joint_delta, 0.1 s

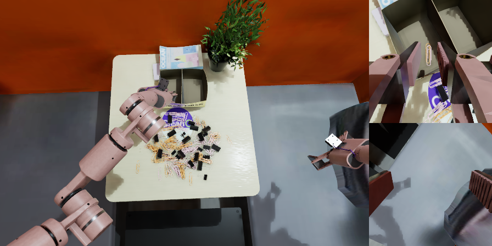R joints -73 54 121 -128 55 135 -16, 394 -438 127, 30 2 -95, 60 -78 17, 81. L joints -144 -119 107 -53 8 73 -22, 620 49 107, 50 -25 -83, -44 -90 1, 20. Camera 207 23 943, 33 -3 -94, -3 -100 2

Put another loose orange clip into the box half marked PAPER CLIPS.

L504500504489503506500502
